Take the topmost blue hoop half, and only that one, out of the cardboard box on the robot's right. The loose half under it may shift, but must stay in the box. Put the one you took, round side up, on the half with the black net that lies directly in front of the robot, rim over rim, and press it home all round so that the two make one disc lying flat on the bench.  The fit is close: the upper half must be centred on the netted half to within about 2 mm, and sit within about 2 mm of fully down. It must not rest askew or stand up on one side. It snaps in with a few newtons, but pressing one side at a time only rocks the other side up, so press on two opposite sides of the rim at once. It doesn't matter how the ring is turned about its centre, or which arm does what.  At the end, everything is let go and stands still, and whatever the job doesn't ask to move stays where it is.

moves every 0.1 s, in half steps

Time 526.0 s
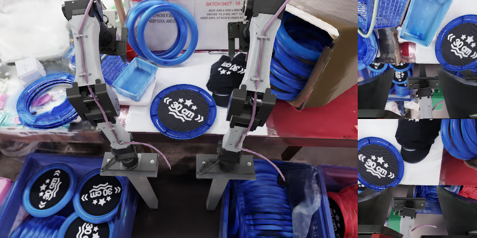C557 R551637398501586550600500498087 L434640405500590544600501498087

R504500502502508503500
R508500504507514505500
R517500509513532513500
R527498509518548519500
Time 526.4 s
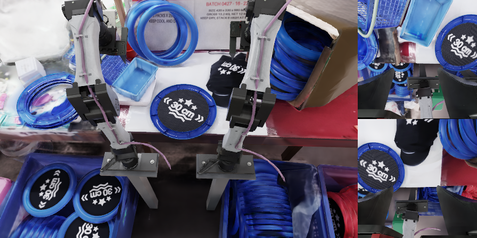C557 R553638400504585553599503488087 L434640405500590544600501498087

R533492507524564524500
R533490507528572529500
R533492507529578530500
R535494508529580533500
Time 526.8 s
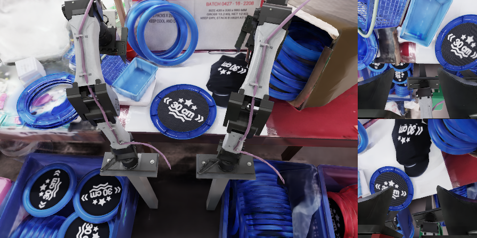C557 R559638403514577562588519457087 L434640405500590544600501498087

R537494509529582533500
R543494509529584533500
R545494508530584532500
R545494508532586534500
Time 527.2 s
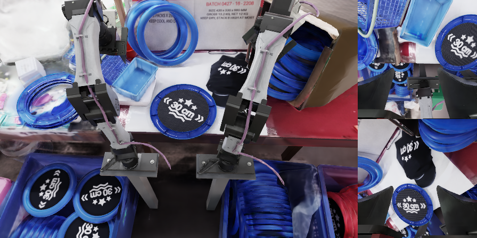C557 R564639407528571564560540431087 L434640405500590544600501498087

R546494507532586534500
R549492507533588532500
R552492507532590531495
R555490508532590531495
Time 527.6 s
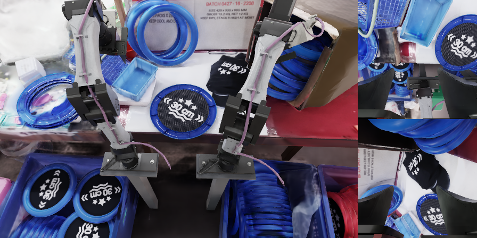C557 R570639409542568560520557420084 L434640405500590544600501498087

R556490509534590529500
R558494512534590529500
R560500514532590528500
R556498516532590528500
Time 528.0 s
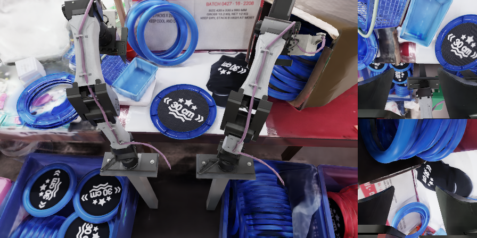C557 R578640412555569547476567430083 L434640405500590544600501498087

R551492513533584525500
R551478513535580521500
R542472508531564514500
R532472508526550507500
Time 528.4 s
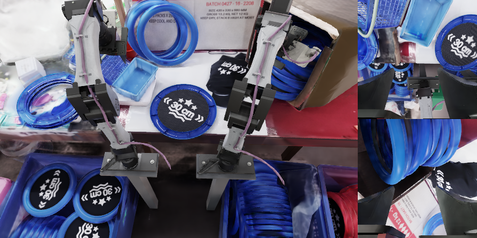C557 R584641414561572534446569452083 L434640405500590544600501498087

R521476504517532502500
R514476502512518498500
R510478500508510497500
R507480499505506496500
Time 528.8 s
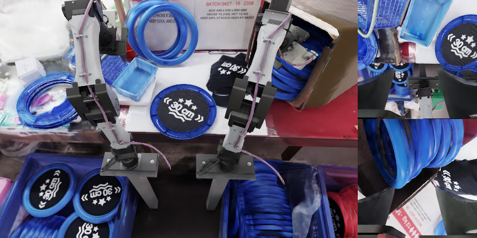C557 R585640415563571532440570461083 L434640405500590544600501498087

R504480499503504495500
R504482499502504493500
R504486499
R503492500
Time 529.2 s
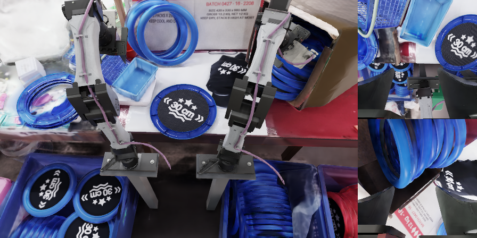C557 R586638415565570531441572463083 L434640405500590544600501498087

R502494499
R500498500
hold
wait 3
R509508508500500503500
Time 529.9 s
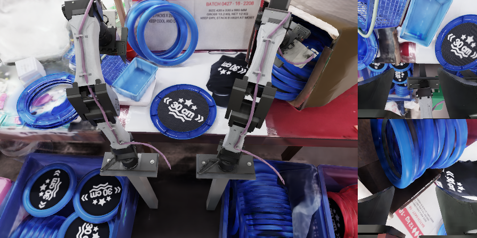C557 R586638415565569531442572463083 L434640405500590544600501498087

R520512512
R540524525501502507500
R555530533502502509500
R560534537502502512500
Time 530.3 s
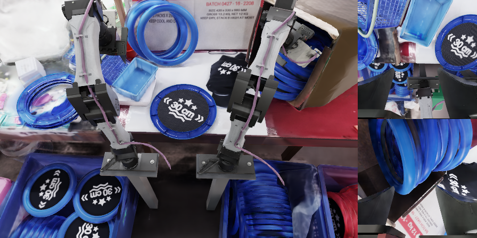C557 R593642419564571529439570464083 L434640405500590544600501498087

R555536538502500512500
R547532540500498510500
R541532539499496508500
R529536533499494508500
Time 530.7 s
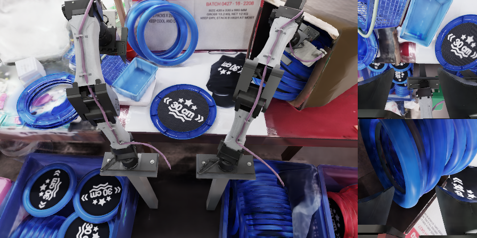C557 R600648425561574527435567464083 L434640405500590544600501498087

R521538527499494508500
R511532517499496506500
R507526512
R495516497499496506489
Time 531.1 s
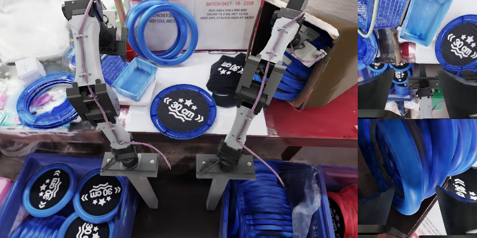C557 R602651428560575528434566464080 L434640405500590544600501498087

R484512482496496508489
R473510473493496511486
R468502469493496511491
R467488468496496508487
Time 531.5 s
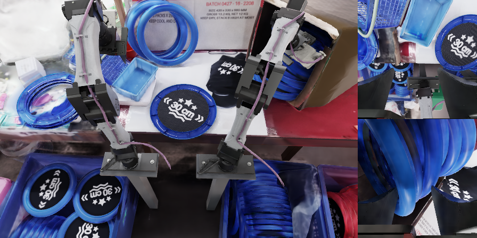C557 R600653425557578524432562461063 L434640405500590544600501498087

R464482467499496508491
R476484483496494514495
R488488497491492520500
R503490513490492523500
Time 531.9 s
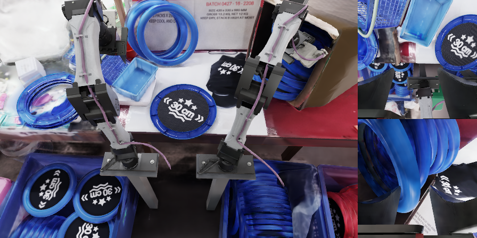C557 R596649421552583521429555457057 L434640405500590544600501498087

R511504520487492526500
R511508514492494519500
R507504512500494510500
R500500503502496506460
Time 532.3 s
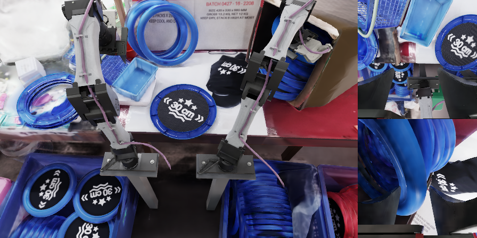C557 R598650423543589516425546452048 L434640405500590544600501498087

R500500500501496504460
R502502499501498504461
R502506499501498504463
R500506500500498503464
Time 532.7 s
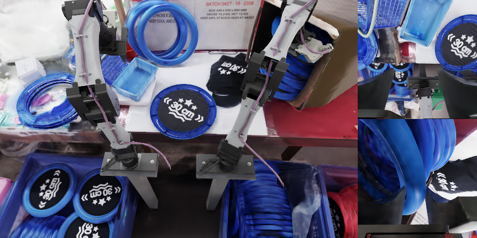C557 R598649423543589517425545452037 L434640405500590544600501498087

R500506500500498503464
R491492495502496499490
R483480491503492498490
R473468486503490495490
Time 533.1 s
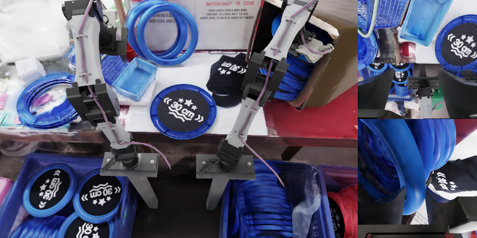C557 R598649423542589518425545451037 L434640405500590544600501498087

R467458481507490492490
R473460478507494492490
R479466483505496493490
R487474490505498493490
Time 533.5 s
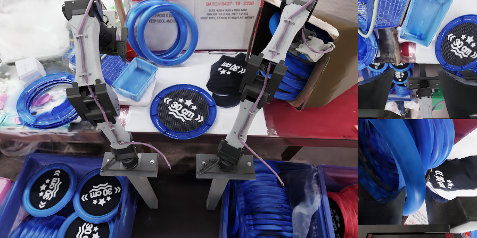C557 R595646421543588520428547449036 L434640405500590544600501498087

R489482493
R489482493
R489480493505502496490
R492480493505502496490
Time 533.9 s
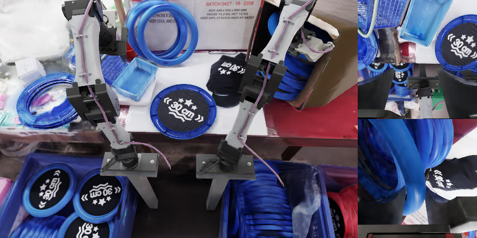C557 R594645421543588521429547448036 L434640405500590544600501498087

R496484495
R500494497
hold
R504504499
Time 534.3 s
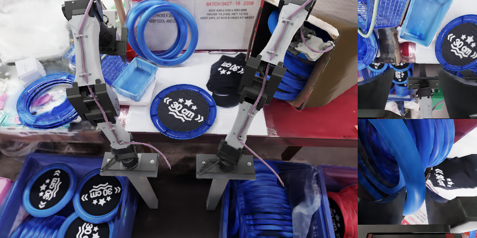C557 R594643420544587522429549450036 L434640405500590544600501498087

hold
hold
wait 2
R495504497502498499490
R489504493504496499490
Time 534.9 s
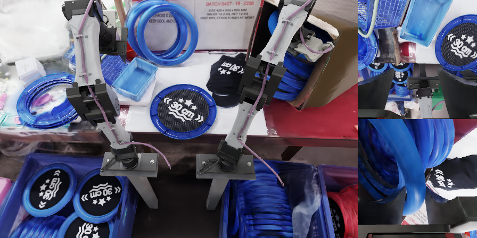C557 R594645420544587522429549450036 L434640405500590544600501498087

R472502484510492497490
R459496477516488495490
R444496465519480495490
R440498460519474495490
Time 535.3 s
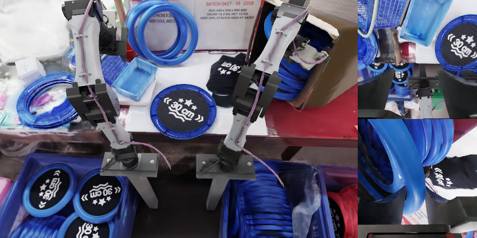C557 R589646415547583531433556452036 L434640405500590544600501498087

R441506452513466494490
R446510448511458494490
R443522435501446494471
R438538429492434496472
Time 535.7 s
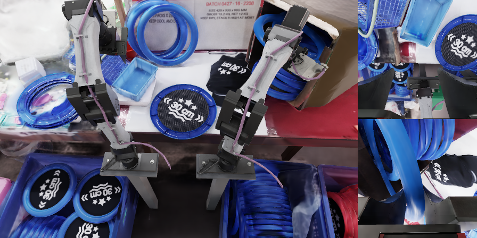C557 R583643404549574546443567452028 L434640405500590544600501498087

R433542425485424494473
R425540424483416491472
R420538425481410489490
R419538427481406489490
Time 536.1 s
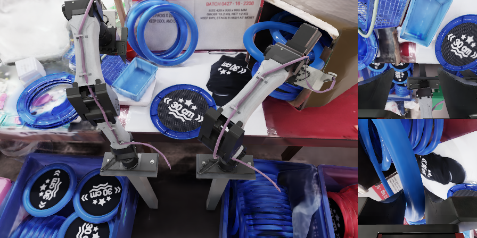C557 R577643389541572556462569438029 L434640405500590544600501498087

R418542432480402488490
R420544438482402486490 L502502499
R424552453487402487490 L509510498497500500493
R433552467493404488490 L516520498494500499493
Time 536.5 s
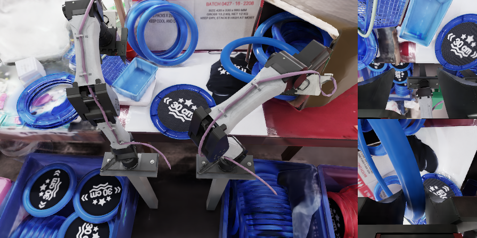C557 R566650377520578560493562422030 L435641405501590543600500497082

R435560485498408488490 L530534496490500500484
R438560503506410488490 L539544495488500502487
R436564513508414491490 L544550491487498503479
R434564519508416494490 L543550489487496503486
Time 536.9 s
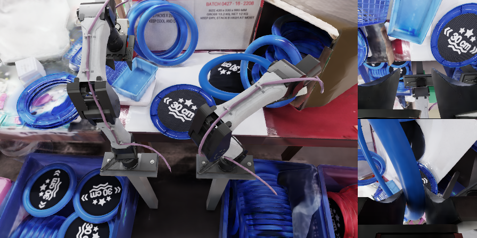C557 R558662375498580559528557423030 L442650404503594534600499494058

R430564528509418495490 L544548488487494503479
R427564530509422498490 L543548489487494503486
R422566534506424501490 L544552491487494503479
R418566535504426502490 L545556492485494504486
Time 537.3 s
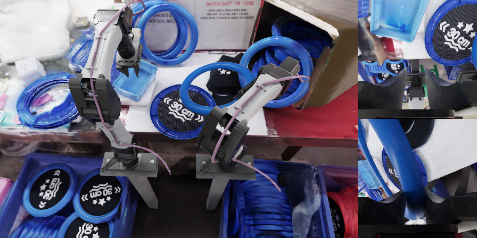C557 R547674379479581554559555441030 L450658402503596526600499493032

R412566537502428503490 L545558492484494502479
R407568538501430504490 L546562494482494504486
R411564535498438504490 L542558495484494502484
R414562530495444504490 L539554495485494504491
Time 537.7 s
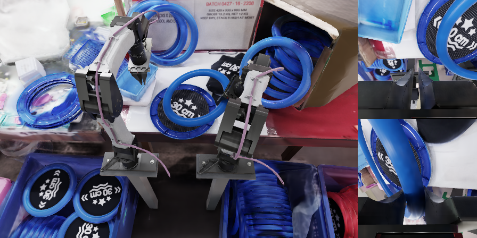C557 R534686386462582543578553468030 L459668401502599517600499492007

R432546521495458504490 L528540496490494503490
R447534514497468505490 L519530498492494503500
R469518506498480507490 L507518499495494504500
R481510502498488507490 L503512500
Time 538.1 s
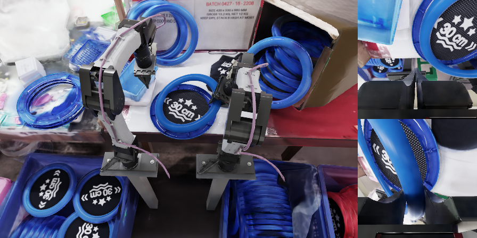C557 R528691389457583536583552479030 L462671400502599512600499494000

R487504500498492507490 L500508500
R487502500499494508490 L500506500
R487502500499494508490 L498506501
R487500500499494508490 L498506501
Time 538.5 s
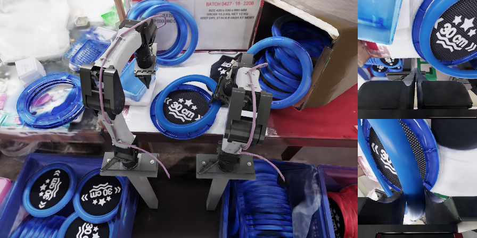C557 R527691389457584535583551479030 L462672400501599512600500495000

R488500502501494507490 L498506501
R488496502501496507490
R491496502502498506490
R494496502
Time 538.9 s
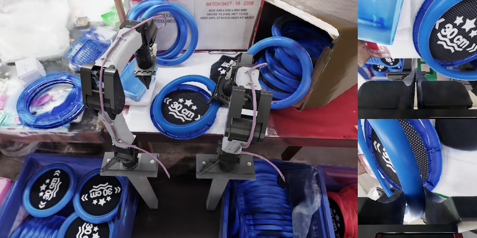C557 R526691389454582534582554480030 L462672401500599512600501495000

hold
hold
hold
hold
R498508501500500503490 L500514500
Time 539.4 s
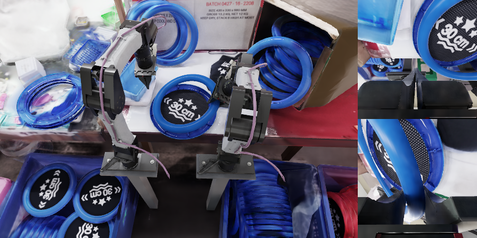C557 R526691389453581534582555481030 L462673401500599512600501495000

R496514501498500507490 L500528500
R490528500496502514490 L500552497497500500500
R486538498492502519490 L502566499
R483540498491502520490 L500576497494500499500
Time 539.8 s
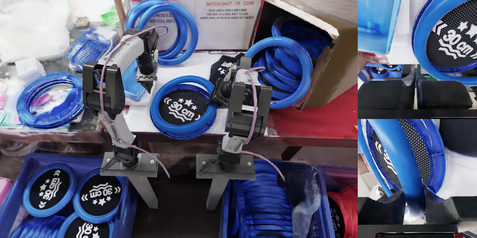C557 R524696390448579533579559482030 L462682402500599512600501495000

R483536498492504522490 L502576496493500501500
R489522499494506515490 L501552494494500499500
R495516497494506512490 L501544494
R499512498496506508490 L502538499498500497500
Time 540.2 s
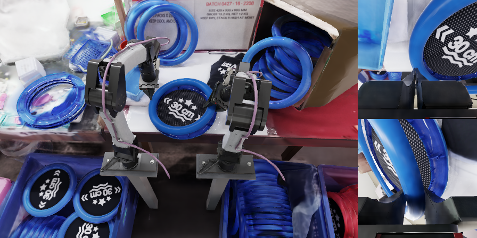C557 R522700390443576532575564481030 L462693402499599510600501495000

R502514499495504507490 L502540496
R502510496495504504490 L502526496
R503508498497504502490 L502522496
R504506499 L503518500
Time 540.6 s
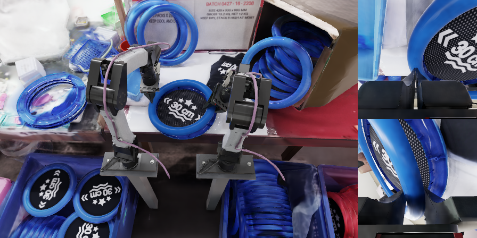C557 R522702390442575532574565481030 L462698402499600510600501495000

R504506499 L500522497
R504508499497504502490 L500520497
R503506498497504502490 L500518497
R503504498497504502490 L502516499
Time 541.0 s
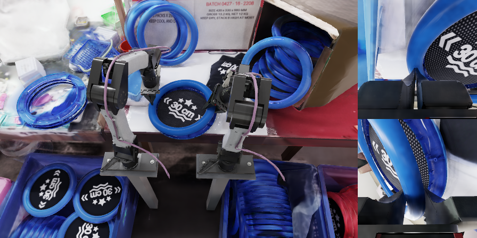C557 R522702390442575532574565481030 L462701401499600509600501495000

R504502499497504502490 L500514497
R504502499497506502490 L500510497
R504502499 L502508499
L502506499
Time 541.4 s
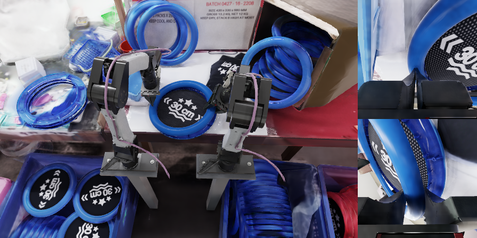C557 R522703390442575532573565479030 L462703401499600509600501495000

L502504499
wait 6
L502502496
L502502496
L502502496
L502502496
L502502496
R501500502499500498514 L503502498
R501500502499500498507 L503502498
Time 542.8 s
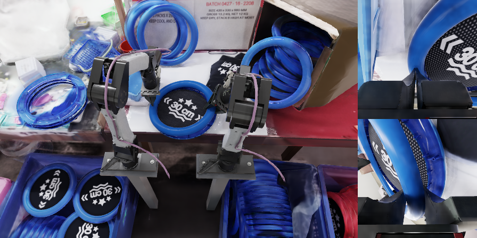C557 R522703389442575532572566477034 L462703401499600510600501495000

R501500502500500500505 L503502498
R501500502503496498500
R498500501505494496500
R498500501505494496500
R501500502503494498500
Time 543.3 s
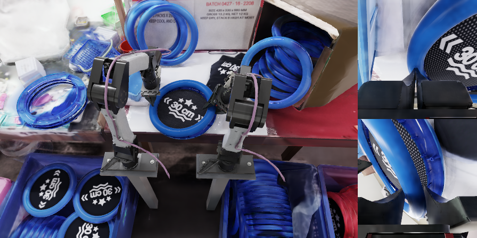C557 R522703389442575532571566475036 L462703401500600509600501495000

R504498502502496493500
R506496501503496490500
R511492501499498483507
R516488500500498477507
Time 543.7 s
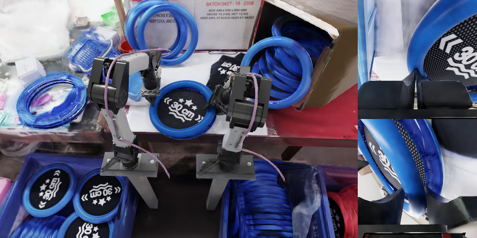C557 R523703389443577530573564475038 L463703401500600509600500495000

R522486505500498472509
R526486507501498469505
R532488508501498466506
R535490505501500466500
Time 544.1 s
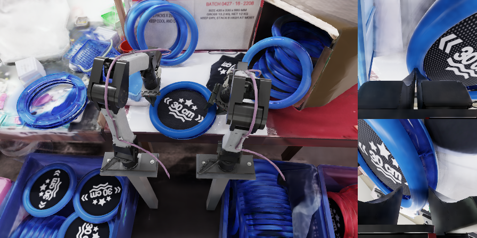C557 R525703388454585526581552474049 L463704401501600509600500495000

R538482506500500464500
R538474503500500464500
R530460509500496462500 L496498501
R524448514499496460500 L496498501
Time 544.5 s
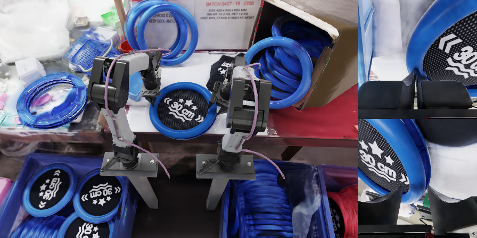C557 R528699387466592521589538474050 L463704401501600508600499495000

R517456525494488457479 L497490500
R516470533490484455479 L497480500
R513490536483480452468 L496462501
R515502532479478451480 L497446505
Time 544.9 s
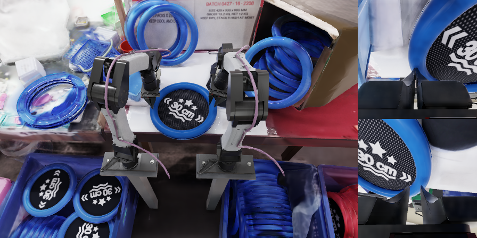C557 R527694391482598510597520484015 L462703398499600503600501495000

R516500530485482456479 L502438522511500501500
R520498528490484462490 L505436532517500499500
R521494517496492472500 L504448530517500499500
R519496511501496482500 L504456528516500498500
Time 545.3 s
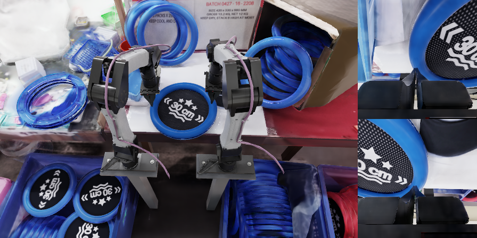C557 R527695395495600503599505491000 L462699398499600502600501495000

R517494505500498487500 L503460526516500498500
R512494506500498490500 L501462524516500498500
R509494505501498492500 L503464523516500498500
R509496505501498492500 L503464523516500498500
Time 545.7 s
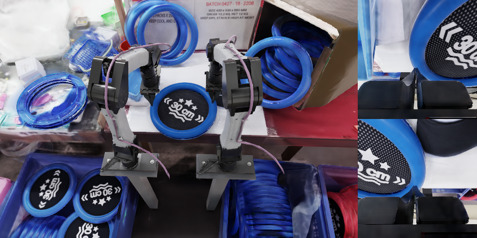C557 R528694395498600503600502491000 L462698399500600503600501495000

R508496504501498494500 L503468520514500499500
R505498503 L500476513510500500500
R503500500 L498490507
L496498501
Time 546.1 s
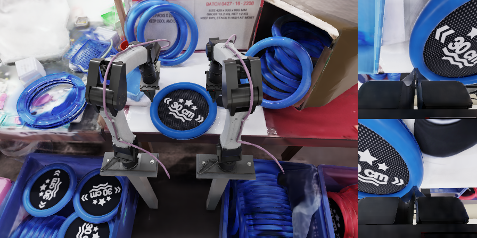C557 R529694396500600504600500492000 L463694401501600508600500495000

hold
hold
hold
hold
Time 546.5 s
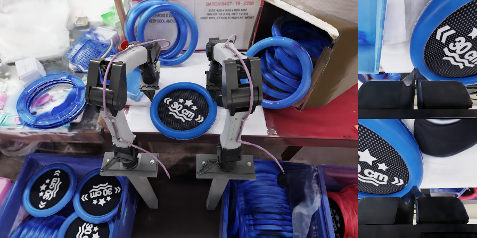C557 R529694396500600504600500492000 L462694401500600508600500495000

hold
hold
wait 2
R499518493 L502516499
R498534488 L500528497
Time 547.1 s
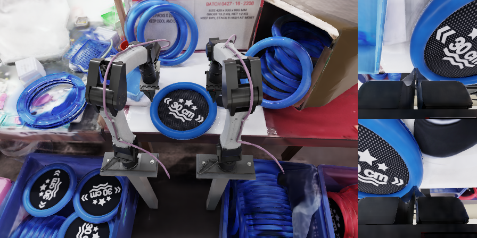C557 R529695396500600504600500492000 L463695402500600510600500495000

R501544482 L499536496
R499542480 L496544485
R499536486 L496546482494500502500
R500528490 L496540482493500501500
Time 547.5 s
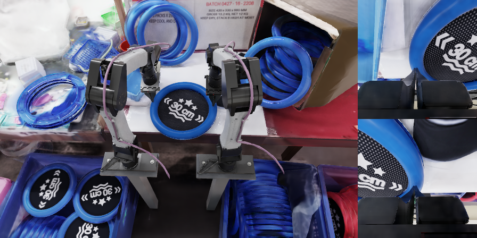C557 R529700395500600504600500492000 L463698403501599512600500495000

R501526489 L495540481491500502500
R501528489 L495538484491500502500
R501528489 L496540482491500502500
R500528487 L495542481490500503500
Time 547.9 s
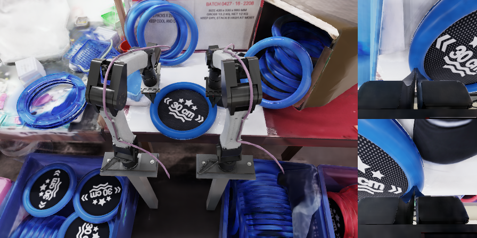C557 R529702395500600505600500492000 L463700403501599513600499495000

R500528487 L495544481490500503500
R500526487 L495544481490500503500
R501522489 L494542479487500503500
R501518489 L495538478487500503500
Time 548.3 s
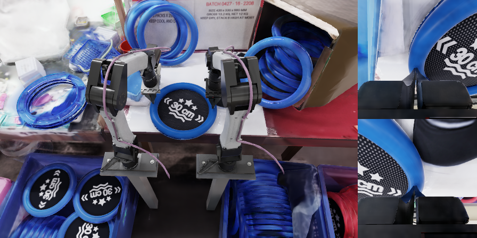C557 R529704395500600505600500492000 L463701403501599514600499495000

R500518487 L495536478487500503500
R500516487 L495536478487500503500
R500516487 L495536478487500503500
R500516487 L495536478487500503500
